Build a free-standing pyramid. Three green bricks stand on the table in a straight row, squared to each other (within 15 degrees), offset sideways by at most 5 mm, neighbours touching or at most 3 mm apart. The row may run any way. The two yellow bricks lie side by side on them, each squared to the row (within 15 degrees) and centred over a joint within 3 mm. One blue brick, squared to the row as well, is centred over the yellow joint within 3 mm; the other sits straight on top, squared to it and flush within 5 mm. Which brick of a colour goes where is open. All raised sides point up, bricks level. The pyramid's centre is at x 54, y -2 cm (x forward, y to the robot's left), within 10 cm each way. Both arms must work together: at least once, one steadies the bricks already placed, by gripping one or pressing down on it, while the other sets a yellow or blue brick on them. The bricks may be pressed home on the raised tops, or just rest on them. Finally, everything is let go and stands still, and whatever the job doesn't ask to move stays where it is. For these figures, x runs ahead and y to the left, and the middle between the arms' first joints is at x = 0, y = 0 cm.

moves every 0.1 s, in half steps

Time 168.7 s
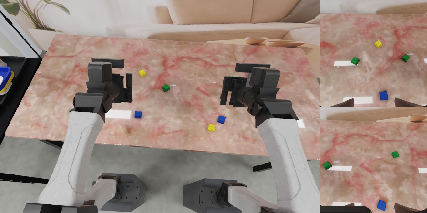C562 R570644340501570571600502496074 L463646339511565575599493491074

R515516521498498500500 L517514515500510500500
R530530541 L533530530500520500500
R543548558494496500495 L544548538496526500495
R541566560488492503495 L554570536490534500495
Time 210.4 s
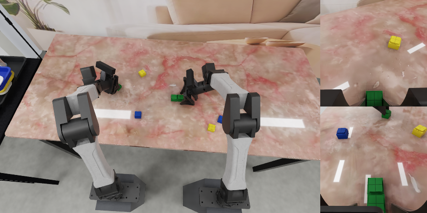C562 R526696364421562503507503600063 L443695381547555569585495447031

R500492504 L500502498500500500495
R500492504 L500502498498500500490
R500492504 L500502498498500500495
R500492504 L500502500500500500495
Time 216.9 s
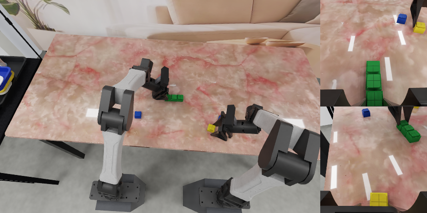C562 R562696321424561523532505595048 L511695365583556492494495400029

R499490520506496498500
R499490520506498498500
R501488520506498498500
R499488520506498498500
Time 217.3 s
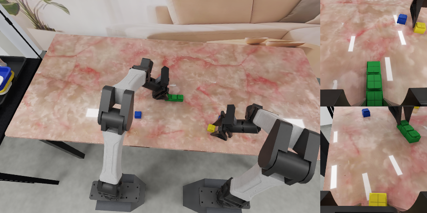C562 R562696322424561523531504595048 L511695366583556492494496400029

R501490516
R498494508
R500498504
hold
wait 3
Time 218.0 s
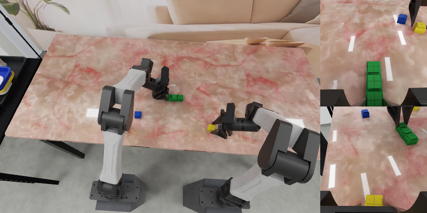C562 R562695323424561523531502595048 L511695366583556492494496400029

R500500500500500500495 L500502500500500500533
R500500500500500500495 L500502500500500500533
R500500500500500500490 L500500500500500500522
R500500500500500500490
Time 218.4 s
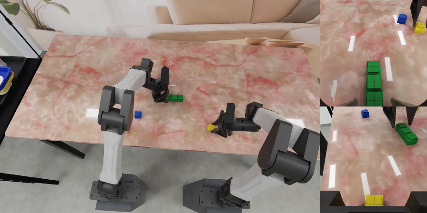C562 R562695323424561523531502595033 L511695366583556492494496400062

R500500500500500500490
R500500500500500500490
R500500500500500500495
R500500500500500500490
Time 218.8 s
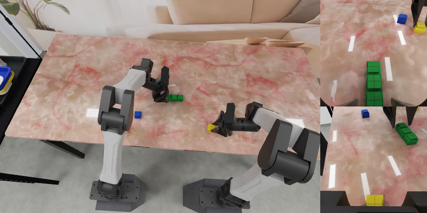C562 R562695323424561523531502595029 L511695366583556492494496400062

R500500500500500500495
R500500500500500500495
R500470500512500495495 L498460500508500500500
R500440502522500491505 L496420500516500497500
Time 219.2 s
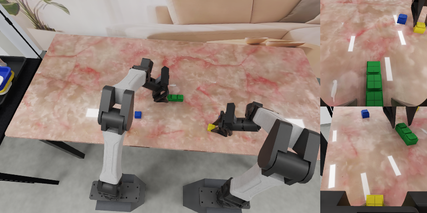C562 R562693324425561524531500595029 L511695366583556492494496400062

R487422523524496491500 L473402517520490497500
R470424539518492493500 L449388532522480497500
R457452556504490498500 L432412541516472499500
R457470564498492500500 L412450546506464502500
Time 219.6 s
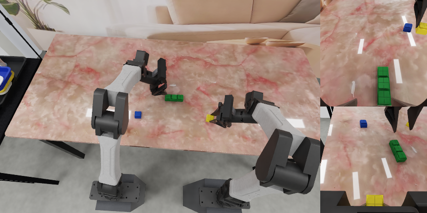C562 R557682332426561527525488596029 L507682372585553504501506400062

R464488554492494502500 L416480536496466504500
R464504552486496503500 L419494534492464506500
R463506558488496503500 L422492538494464506500
R464502554490496500500 L428492535494466504500
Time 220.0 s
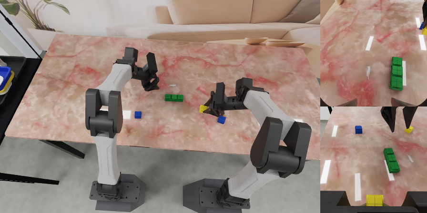C562 R550681343424561521520491598029 L496681378583554517518504402062

R464502554490496500500 L420494540494464504500
R465504560490498500500 L416496546494462504500
R468506554490498500500 L422496546496464504500
R462510550490498500500 L418502548496462502500
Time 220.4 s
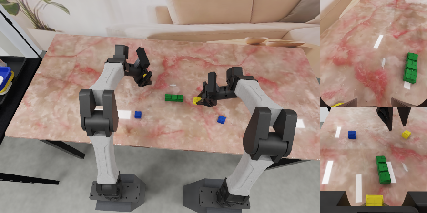C562 R544680353422561517517493598029 L486680385579554530533503406062

R458512552490498500500 L416508548492460500500
R460512550492498500500 L420512542490464500500
R458518536490498498500 L422514544492464500500
R459522524488498499500 L430514543494468500500
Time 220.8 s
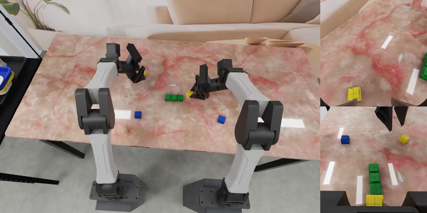C562 R537680361421560515514494599029 L477681391575553540547500412062

R463526518488498499500 L438514539494470500500
R471526513488500499500 L443514533494474500500
R482522507490500496500 L453510524496478502500
R488520505492500496500 L465512522496484502500
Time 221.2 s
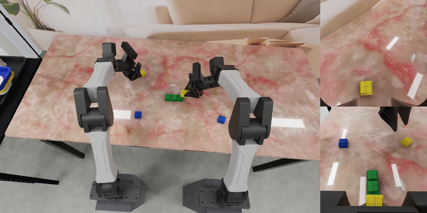C562 R530682364421560511512498599029 L471683396571553546556498417062

R490520502494498496500 L473516519498488502500
R490522500496498496500 L479520517498490502500
R492524498496498496500 L479522515496490502500
R492524498496498496500 L479520515496490504500
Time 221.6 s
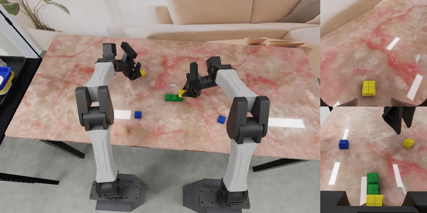C562 R527683365420560509510499600029 L471685398570553548558496419062

R492524500 L481516515498490504500
R492522500 L481514515498492504500
R496518502 L482510511498492504500
R502518500 L482508507498494504500
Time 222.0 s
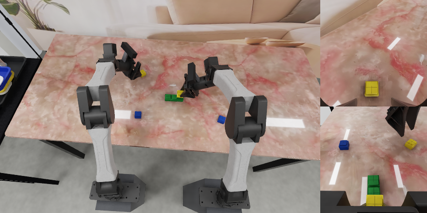C562 R525684364420560507509499600029 L470687400569553548559495420062

R506518500 L484506505498494504500
R508518500 L484506505500494504500
R508518500 L484508503498494504500
R508518500 L484508501498494504500
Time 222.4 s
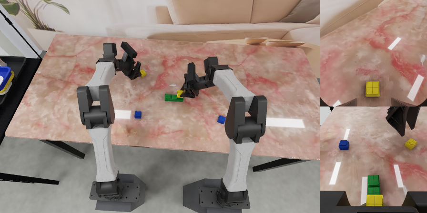C562 R525684365420560508509499600029 L470687400569554549560496420062

R506518500 L486508501498496504500
R506516498 L488506501
R504510498 L490504500
R502506498 L492504498
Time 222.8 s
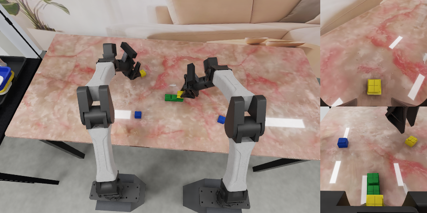C562 R526686365421561507509500600029 L469688400567555550561496421062

R502504498 L494500500
R502504498
R502504498
L502496500
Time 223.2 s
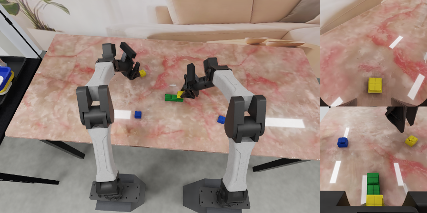C562 R526686365421561507509500600029 L468688400567555550562496421062

hold
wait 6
R492500500500496500500 L509492516504502500500
R484502501 L517488529508504500500
R482504503500494500500 L521508529506504500500
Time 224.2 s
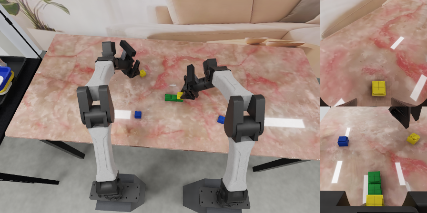C562 R526688364422562506509502600029 L468686403567554551562499421062

R478498505502494500500 L523530515500504498500
R478490507504494502500 L524540505496504498500
R482492507504494500500 L526540503494504498500
R486494507 L526528505
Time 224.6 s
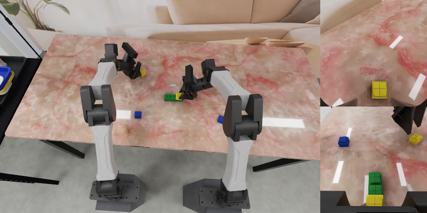C562 R524689364421561505508503600029 L470692404567555549561496421062

R486496507 L522520505500504498500
R488498507 L518514505
R488498507 L516516503498502498500
R488496507 L516518501
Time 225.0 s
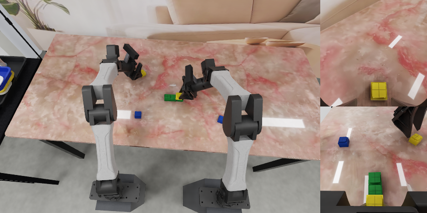C562 R524689364421561505508503600029 L470694404568555548560496420062

R488496507 L518520501498504498500
R488496507 L518522499
R488496505 L518518499
R492498504 L518512497
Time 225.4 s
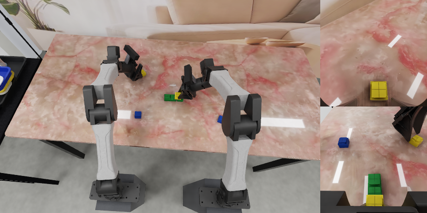C562 R523689364421561504507502600029 L471696404568556548560495420062

R496498502 L516508499
R502496504 L516508499
R502498502 L516508499
R502498502 L516506499
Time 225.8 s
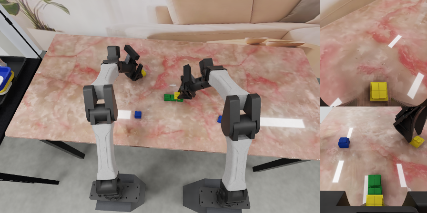C562 R522689365421561504506502600029 L471696405568556548560495420062

R502498502 L516508497
L510508496
L504506496
L500506496
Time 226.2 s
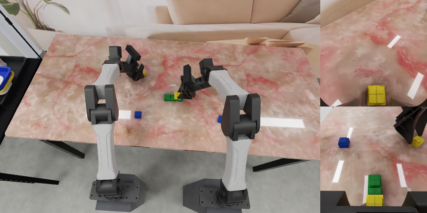C562 R522689365421561504506502600029 L473696405569555547559495419062

L500506496
L498506496
L498506496
L498506496
L498506496
L498506496
L498504498
hold
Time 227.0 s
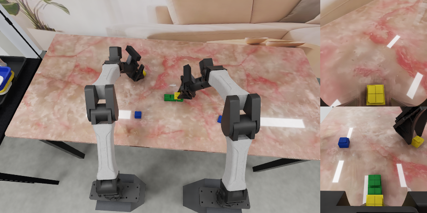C562 R522689365421561504506502600029 L473697404569555547559495419062

hold
hold
R502498502500500500534 L500500500498498500495
R502498502500500500534 L500500500498498500495
R500496500500500502523 L500500500498500500490
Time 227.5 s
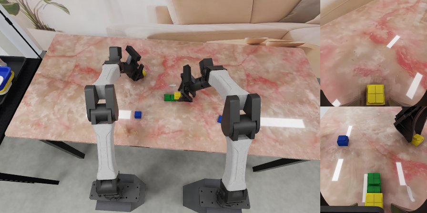C562 R523689365422563504506501600062 L473697404569555547559494419053

R496494498 L498500500498500502490
R496494498 L498496502500500502490
R496494498 L498490506502500502490
R496494498 L496492506504498502490
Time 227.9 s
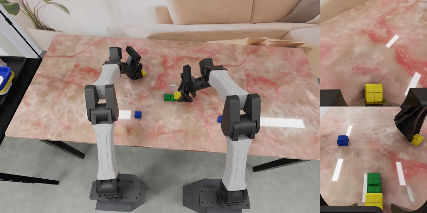C562 R523689365422563504506501600063 L473698403570556546559493419032

R496494498 L496492506504498502490
R498496498 L496494506502498502490
L498494504502500502490
L498494504502500502490
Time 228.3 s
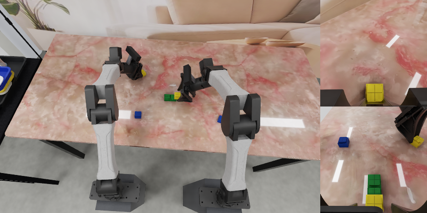C562 R522689365421562504506501600063 L473698404569556546559493419029

L498494504502500502495
L498494504502500502495
R502454500510502502500 L500460502508502502495
R506410502520502501500 L500426502514502501505
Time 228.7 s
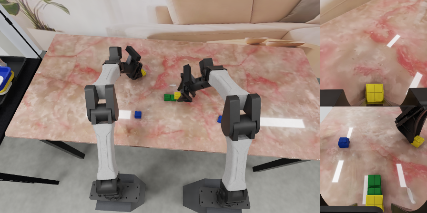C562 R522688365421561504506501600063 L473698404569556547559494420029

R531404487520506501500 L511416485514510501500
R555410471518508499500 L525406469514518503500
R570440463510512500500 L532404458516522503500
R580478458504512498500 L546424446512528503500
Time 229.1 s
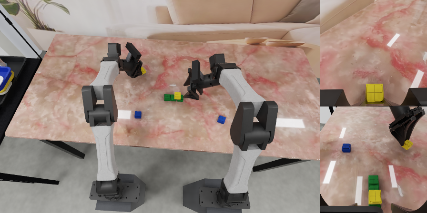C562 R530675362421560513511492599063 L474689401569556545555499417029

R580500452502512496500 L555450433506530502500
R578504450502510496500 L559468429504532500500
R554496463504506498500 L545474444504526498500
R556492465508508498500 L543470444504526498500
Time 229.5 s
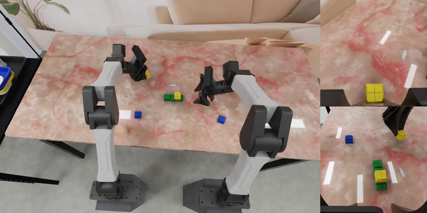C562 R541677356422561516517495598063 L480688394573558536545498411029

R562494459508510498500 L543464440504526498500
R572496453506512496500 L549460432506528496500
R557492469508508496500 L546458448508524496500
R557494467508508496500 L547462444506526494500
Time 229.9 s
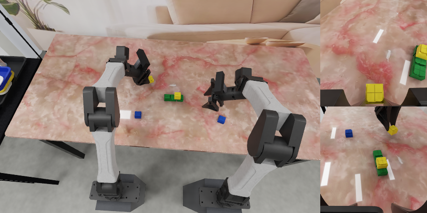C562 R552678351424561523524494597063 L485687385576559527535497406029

R560500459508510496500 L547466438506528494500
R570502449506514496500 L551470430504530494500
R556498461506512496500 L543468444506524494500
R554498463508512496500 L548468448508524494500
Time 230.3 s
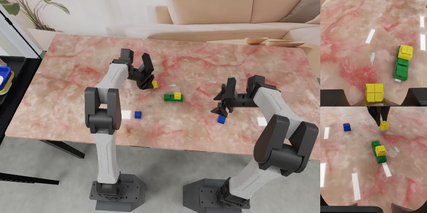C562 R562679345427562530532492595063 L491687378579559517524496403029

R560500459506512496500 L549470444506526494500
R568504453506514496500 L555474435504530492500
R554500465508512496500 L546474450506524492500
R548502464506512496500 L546476460506524492500
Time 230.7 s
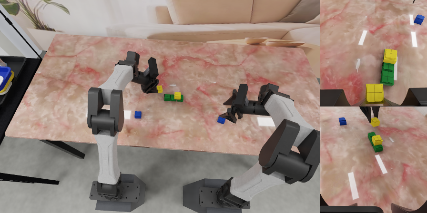C562 R573680340430562537540491591063 L497688371581559507513494401029

R546504462506512496500 L544478464506522492500
R548506462506512496500 L547480470506520492500
R546506466506510496500 L545482476506518492500
R535504472504508496500 L539484476504516492500
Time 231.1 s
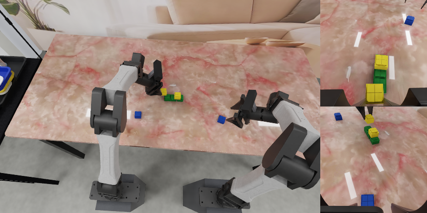C562 R581681336434562542546489588063 L503688368581558501504495400029

R517500479 L527484483504512492500
R505506482500500500500 L524488489502510492500
R499512484 L524490491502508494500
R499518486498500502500 L528494493502508494500
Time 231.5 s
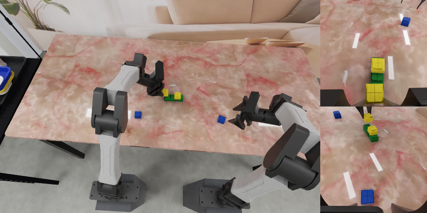C562 R582682335434562543547489587063 L505687367582558498501496400029

R499524484 L530498493500508494500
R499528486494500504500 L528500495500508494500
R499532486492500504500 L526500495500508494500
R499534488492500504500 L524500493500506494500
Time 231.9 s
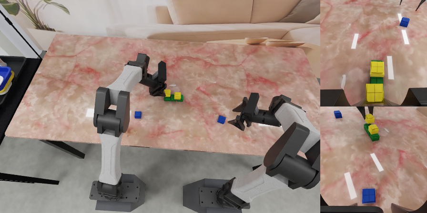C562 R582684334434561543547490588063 L507688367582558497499496400029

R499528488494500502500 L520498493500506494500
R499520488 L516496493500506494500
R499518488 L514496495500504494500
R499518488 L514496495500504494500
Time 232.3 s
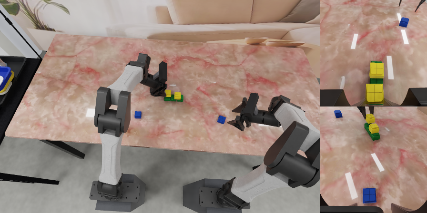C562 R582684334433561542547491588063 L508688367582558496498496400029

R499518488 L512496493500504494500
R499518488 L512496493500504494500
R500516492 L508498496
R500512496 L504500498
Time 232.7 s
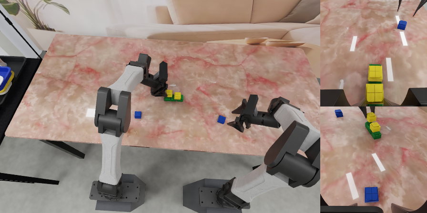C562 R582686333433561542547492588063 L510688366583555495496496400029

R500506498
hold
hold
hold
R490508510498494500500 L506508500
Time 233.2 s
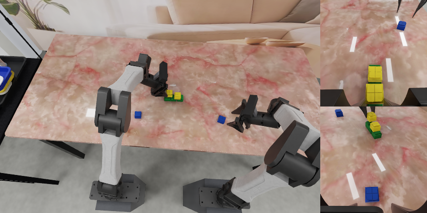C562 R582687333433561541547493588063 L510688366583555495496496400029

R481516521496490502500 L512512499498502502500
R485512521498492500500 L510512498
R483506523500490500500 L508514498
R487502521500492498500 L504508500
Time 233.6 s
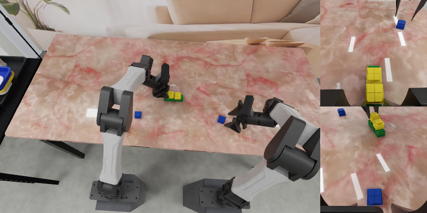C562 R580691333430561537545498589063 L512690365583555493494495400029

R487508521498492500500 L502504502498500502500
R485508517498492500500 L502506502
R491500516500494498500 L502506502
R493496516502494498500 L502504500
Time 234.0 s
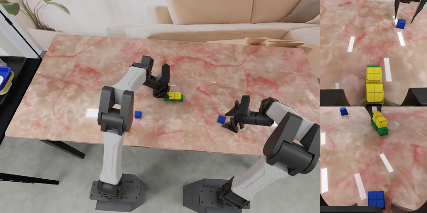C562 R578694333428561533543501590063 L512691365583555492494494400029

R493498514502496500500 L500502502
R491502512500496500500 L500504502
R489504513498494500500 L500506502498500502500
R491502512 L500506502
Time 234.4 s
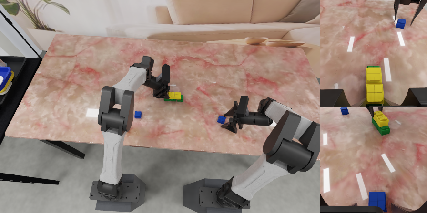C562 R577695333427561531542503591063 L512692365583555492494494400029

R495496514
R499490514
R499488516
R499488516
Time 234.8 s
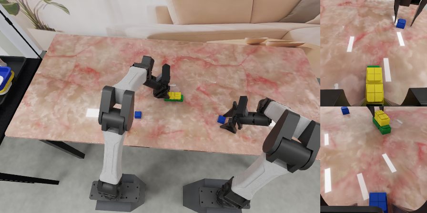C562 R576696333427561531541504591063 L513692366583555491494494400029

R499488516
R499492512
R498496506
hold
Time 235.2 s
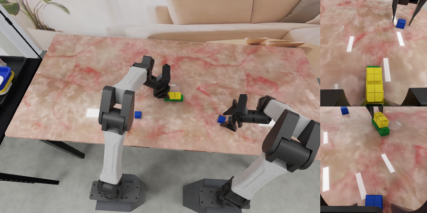C562 R576695335427561531540501592063 L513692366583555491494493400029

hold
hold
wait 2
R500500500500500500495
R500500500500500500495
